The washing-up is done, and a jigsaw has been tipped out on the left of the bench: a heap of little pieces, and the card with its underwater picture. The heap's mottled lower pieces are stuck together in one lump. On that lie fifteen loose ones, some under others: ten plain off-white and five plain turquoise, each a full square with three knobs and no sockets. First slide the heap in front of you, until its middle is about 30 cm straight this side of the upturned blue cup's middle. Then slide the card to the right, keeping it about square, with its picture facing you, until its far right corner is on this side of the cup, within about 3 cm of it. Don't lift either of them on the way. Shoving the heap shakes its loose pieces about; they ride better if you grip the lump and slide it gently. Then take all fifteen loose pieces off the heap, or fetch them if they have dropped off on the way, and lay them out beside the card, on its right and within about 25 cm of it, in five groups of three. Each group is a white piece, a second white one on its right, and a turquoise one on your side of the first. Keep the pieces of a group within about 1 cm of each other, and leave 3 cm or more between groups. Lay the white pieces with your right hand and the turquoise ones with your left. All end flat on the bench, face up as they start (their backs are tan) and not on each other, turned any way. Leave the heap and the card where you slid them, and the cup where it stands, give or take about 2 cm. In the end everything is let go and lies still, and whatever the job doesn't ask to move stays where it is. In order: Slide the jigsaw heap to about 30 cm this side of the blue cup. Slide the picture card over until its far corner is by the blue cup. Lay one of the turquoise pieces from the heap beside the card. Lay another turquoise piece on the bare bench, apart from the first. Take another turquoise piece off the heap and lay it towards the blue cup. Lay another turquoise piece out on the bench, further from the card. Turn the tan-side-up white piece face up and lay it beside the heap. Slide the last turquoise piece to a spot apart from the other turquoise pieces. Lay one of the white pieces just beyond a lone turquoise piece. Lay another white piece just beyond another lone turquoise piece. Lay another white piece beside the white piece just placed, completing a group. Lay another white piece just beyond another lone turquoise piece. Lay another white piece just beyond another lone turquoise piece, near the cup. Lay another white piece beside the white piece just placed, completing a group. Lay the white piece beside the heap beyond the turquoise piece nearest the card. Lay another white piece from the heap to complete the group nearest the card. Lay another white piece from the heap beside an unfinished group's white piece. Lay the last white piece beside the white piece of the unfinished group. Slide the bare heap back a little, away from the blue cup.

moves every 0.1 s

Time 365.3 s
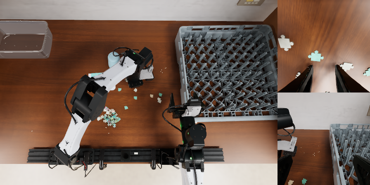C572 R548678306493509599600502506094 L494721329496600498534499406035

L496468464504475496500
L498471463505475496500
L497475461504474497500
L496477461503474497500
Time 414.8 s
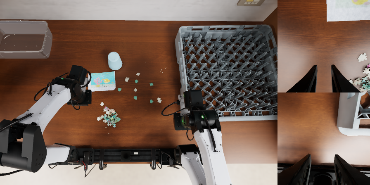C572 R547694279498599511600501508037 L435712303496600503600504507023

R476505523500490500500 L461487498502494497500
R473505527500490500500 L461487498502494497500
R472506527500490500500 L462488499502494498500
R470506528500490499500 L462488499502495498500
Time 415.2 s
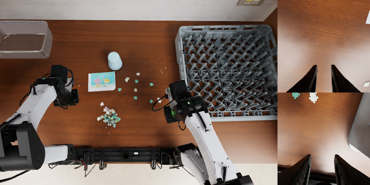C572 R538697287497600508597501523037 L421712302496600500598504519023

R469507529500489499500 L462487501502495498500
R479504521500494499500 L474487504503498498500
R480504521500494499500 L473486508504497498500
R476504525501491500500 L468486509504496499500
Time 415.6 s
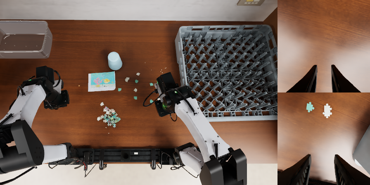C572 R530700295497600506594501533037 L411711299497600497596503527023

R469507530500488500500 L459486508503493499500
R479505520500491499500 L471486509503497499500
R478505521500490499500 L474486510504499500500
R474505524500489500500 L474486510504499500500
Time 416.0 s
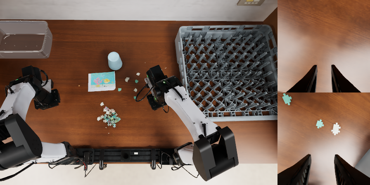C572 R523702301497600504591501541037 L402711299498600495594503534023

R468508530500486500500 L468486509504498500500
R478507521500489500500 L476486509504499500500
R477506521500489500500 L486487509505501500500
R474506524500488499500 L493487510505502500500
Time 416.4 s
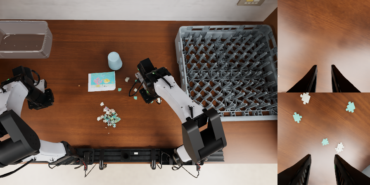C572 R516704309497600502586501552037 L396711299499600495593503537023

R467508528500485499500 L494487510505502500500
R478508518500489499500 L495487510505501500500
R479508518499488499500 L495487510505501500500
R479507519499487499500 L496489509504501501500
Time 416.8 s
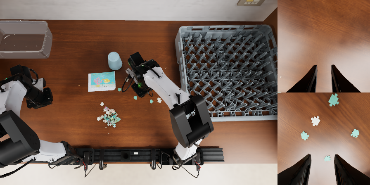C572 R507707317498600501579501562037 L395710300499600496593502536023

R476508521499486499500 L498492506503501501500
R483507514499489499500 L499495503
R487508511499490498500 L500496501
R489509509499491498500 L499496501
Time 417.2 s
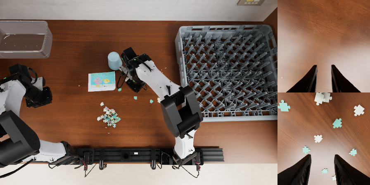C572 R500709324498600501570501571037 L395709301499600498593502536023

R490511509499491499500 L499496501
R494509505499494499500 L499497501
R498508501500496499500 L499498501
R500508499
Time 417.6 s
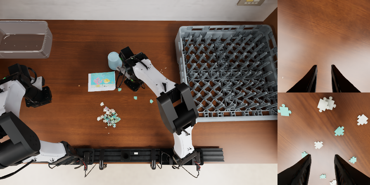C572 R498711325499600500567501575037 L395708302499600499593502536023

R502510496
R504512495
R506514492
R507514491
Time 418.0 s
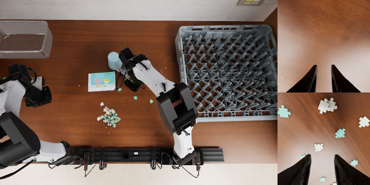C572 R498713325498600501566500575037 L395708302499600499593502536023

R506511492
R505508493
R504506495
R504505496
R504505495
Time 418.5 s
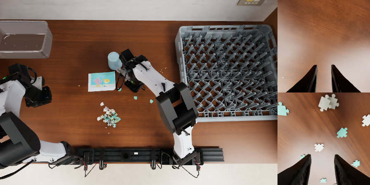C572 R498714324498600501566501575037 L395708302499600499593502536023

R504505495
R503504496
R502501499
hold
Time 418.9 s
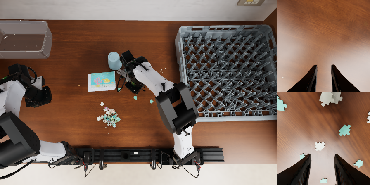C572 R499716323500600499566501575037 L395708302499600499593502536023

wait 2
R496501500
R493503500
R492504500
R495507500
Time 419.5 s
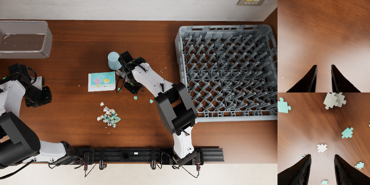C572 R498716323499600500564500577037 L395708302499600499593502536023

R497510501
R500512501
R501514498497502499500
R502516497497502498500
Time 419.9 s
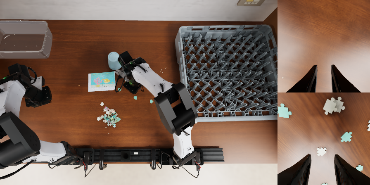C572 R497716324498600502564500577037 L395708302499600499593502536023

R502515497497502498500
R502513497497502498500
R502511497497502499500
R502510498497502499500
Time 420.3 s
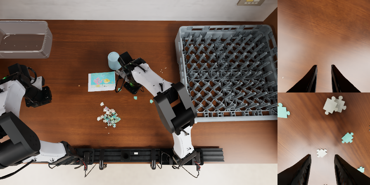C572 R497717324498600502564500577037 L395708302499600499593502536023

R502510497497502499500
R502510498497502499500
R502508498498502499500
R501505499
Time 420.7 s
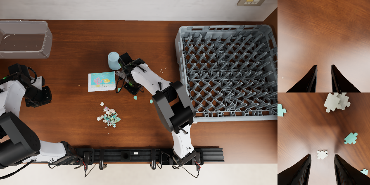C572 R497719323499600500565500576037 L395708302499600499593502536023

hold
hold
hold
R500503501500500500488
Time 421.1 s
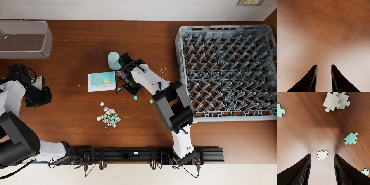C572 R497720323499600500565500576034 L395708302499600499593502536023

R500506501500500500488
R500508500499500499494
R501508499
R501505499
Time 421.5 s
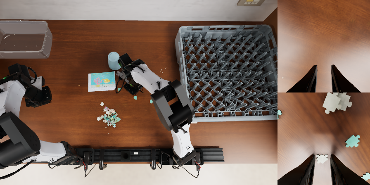C572 R497721323500600500566500575026 L395708302499600499593502536023

R501505499
R500505499
R501505499
R501505499
R501505499
R500505499
R501505499
R501505499
R501505499
R501505499500499500489
R501505499500499500489
R501505498499499500494
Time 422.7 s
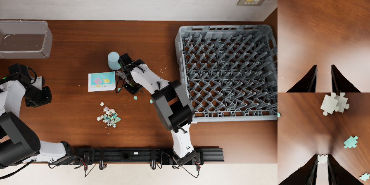C572 R497721324500600501566500575018 L395708302499600499593502536023

R501505497
R501505497
R501505497
R500505497
R500505496
R501505497
R501505497
R501505497
R500505496
R500505496
R501505496
R498499501500499501500
R495493505502499502500
R495481505502499502500
R495470505502499502500
R494467503503499503500
R492466504504499504500
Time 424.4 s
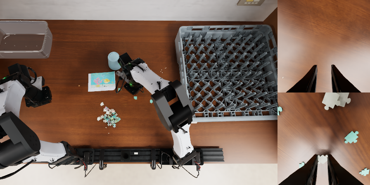C572 R498720323501600498566500575017 L395708302499600499593502536023

R492469497504498504500
R491470492504497504500
R490479492504497504500
R493489491503498503500
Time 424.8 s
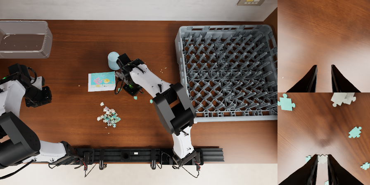C572 R497717320502600498564500577017 L395708302499600499593502536023

R496495493502499502500
R496495497502499503500
R495494500503499503500
R495495501503499503500
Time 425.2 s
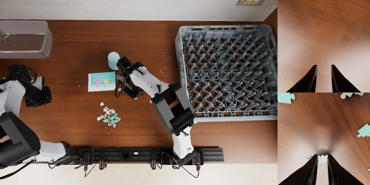C572 R498720318502600498564501577017 L395708302499600499593502536023

R495495501502499503500
R495496500502499502500
R495498500502499502500
R496497499
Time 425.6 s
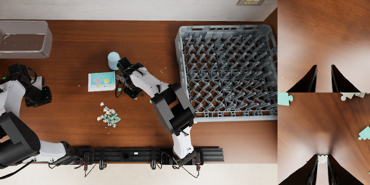C572 R497721319501600499564500577017 L395708302499600499593502536023

R496496499
R496497499
R496497499
R497497499
R497497499
R496497498
R497497498
R497497499
R497497498
R496497499
R493484504504499503500
R489471509506499505500
R488470509506499505500
R487468510506499506500
R487469510507499506500
R488470509507499506500
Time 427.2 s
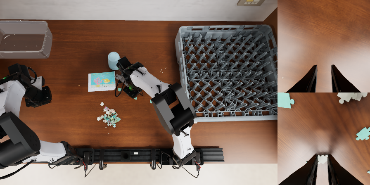C572 R497720319501600500564500577017 L395708302499600499593502536023

R490477507505499505500
R492483504504499504500
R493487503503499503500
R494489501
R495492499501499502500
R496494498
R497497497500499501500
R497497497
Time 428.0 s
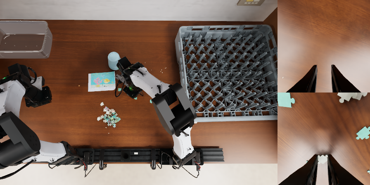C572 R497720319501600500564500577017 L395708302499600499593502536023

R496497498
R496499498
R496498499
R496498498
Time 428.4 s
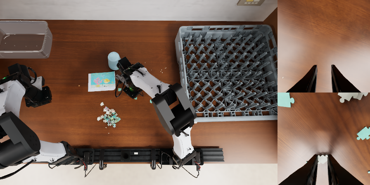C572 R497721319500600500564500577017 L395708302499600499593502536023

R496497498
R496497498
R496497498
R496497498
R497497499
R498497500
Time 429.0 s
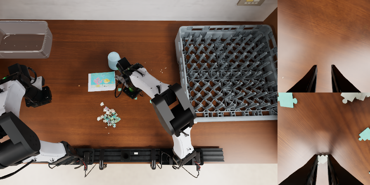C572 R496721318500600500564500577017 L395708302499600499593502536023

R498497500
R498497500
R499497500
R499497501
R499497501
R499497501
R500497501
R500497501
R499498501
R499498501
R500498501
R500498501
R500498501
R500498501
R500498501
R500498501
R499498501
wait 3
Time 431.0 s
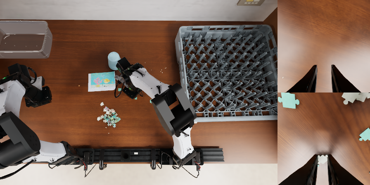C572 R496720318500600500564500577017 L395708302499600499593502536023

R499498501501500500515
R498496502501500500515
R496487505502500502508
R493478509504500503500
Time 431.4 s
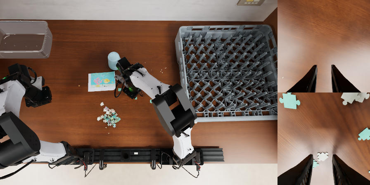C572 R496719318499600500564500577032 L395708302499600499593502536023

R493476514504496503500
R495478517503492502500
R499486520502486501500
R502492523501480500500
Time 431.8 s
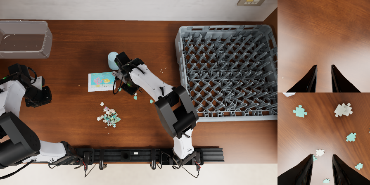C572 R494712321497600503559499581032 L395708302499600499593502536023

R505497528500477499500
R507504529498475497500
R507511527497473496500
R507514525497473496500
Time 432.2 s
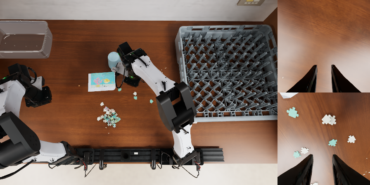C572 R496708330497600504536497593032 L395708302499600499593502536023

R507512525497472497500
R508511526497473497500
R508512527497473497500
R508513526498473497500
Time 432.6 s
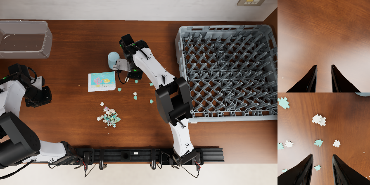C572 R498707338498600503511497599032 L395708302499600499593502536023

R508515526498472497500
R508516525498472496500
R507517518497480497500
R508522514497484497500
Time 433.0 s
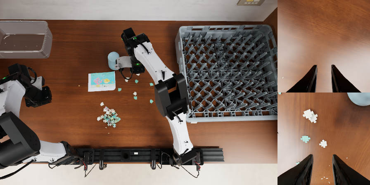C572 R499707344499600503488497599032 L395708302499600499593502536023

R508525512497488497500
R508526511497490497500
R508527507497494497500
R508525504497496497500
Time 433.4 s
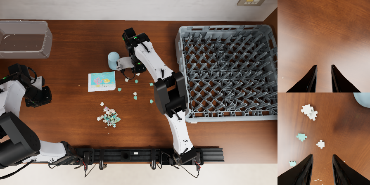C572 R500709346500600502479498598032 L395708302499600499593502536023

R508525501497498497500
R509527499497499497500
R511529496496500497500
R512528493495500496500
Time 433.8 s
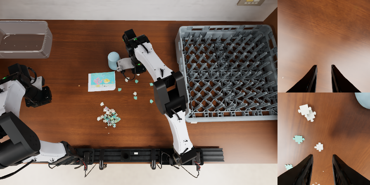C572 R500712346499600503477497597032 L395708302499600499593502536023

R511522495496500497500
R510518498497501497500
R509515499497501497500
R509514499497501497500
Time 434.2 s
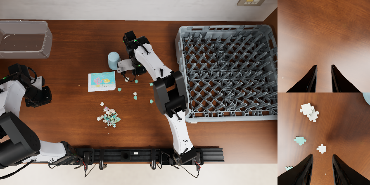C572 R500714345500600502477498597032 L395708302499600499593502536023

R509514499497501497500
R509514499497501497500
R508514499498501498500
R506514499498500498500
R504512498498500498500
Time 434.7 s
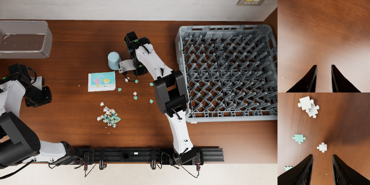C572 R502716345501600501478499598032 L395708302499600499593502536023

R502507499
R500503499
hold
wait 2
R499504500500499500493
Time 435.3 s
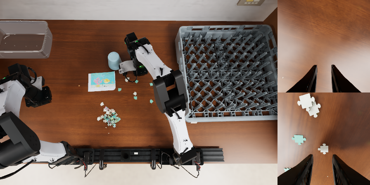C572 R502717345502600500478500598030 L395708302499600499593502536023

R499507500500500500493
R500506500
R500507499
R499507500
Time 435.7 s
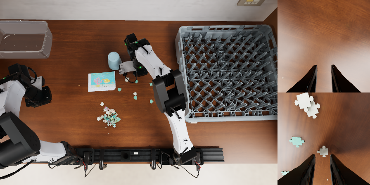C572 R502719345502600500478500597025 L395708302499600499593502536023

R500507500
R500507499
R500505499
R500504500
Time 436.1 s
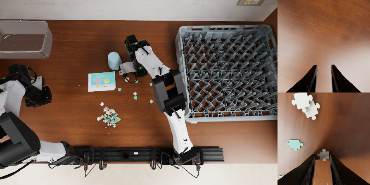C572 R502721345502600500478500597025 L395708302499600499593502536023

R500502500
hold
hold
hold
R500501500500500500489
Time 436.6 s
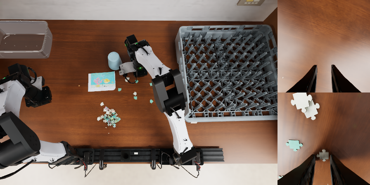C572 R502721345502600500478500597022 L395708302499600499593502536023

R500501500500500500489
R500501499499500500494
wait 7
R497495505502500501500
R494488509504500502500
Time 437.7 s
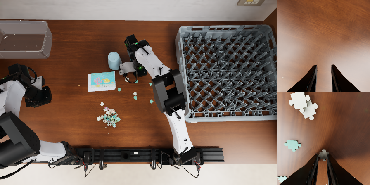C572 R502721346502600501478499597016 L395708302499600499593502536023

R495477509504500502500
R495466508504500502500
R498464506504501502500
R501467506505502503500
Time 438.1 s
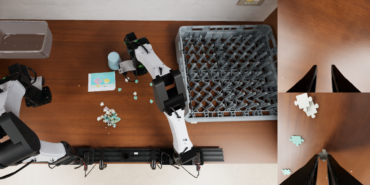C572 R502718345503600499478501597016 L395708302499600499593502536023

R512472499504504503500
R521473494505506503500
R527473489504508502500
R527471489505508502500
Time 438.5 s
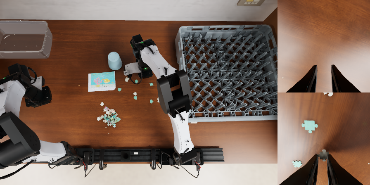C572 R510718341504600495483505598016 L395708302499600499593502536023

R526474489506508503500
R525477489506508502500
R517478493505507502500
R511484497505505502500
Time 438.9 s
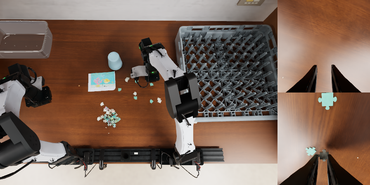C572 R517717336504600494488506599016 L395708302499600499593502536023

R507489500506505502500
R506490499506504502500
R504489501506504502500
R501487504506503502500
